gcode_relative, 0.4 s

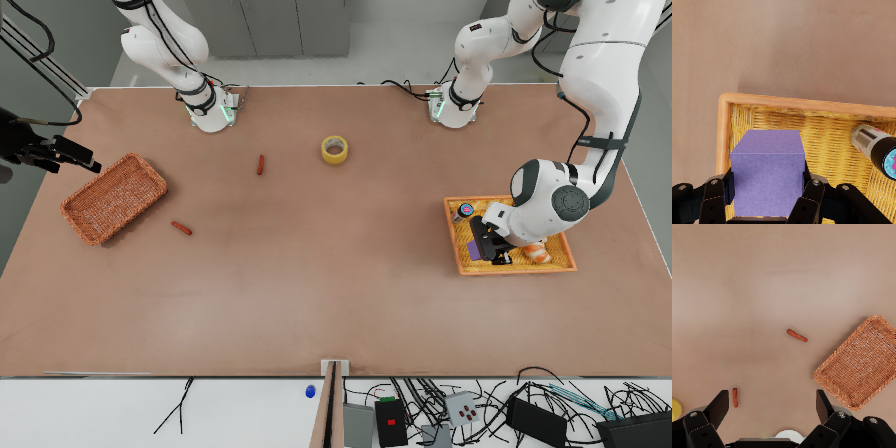R 532 -519 467, -8 3 -100, -3 -100 -2, 89. L 621 488 121, 1 4 -100, -99 -14 -1, 59. Camera 822 25 938, -33 -1 -94, 0 100 -1

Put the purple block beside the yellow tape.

T2 G91 G1 X0.3 Y-0.5 Z0.1 A0.0 B0.0 C0.0 S18.3
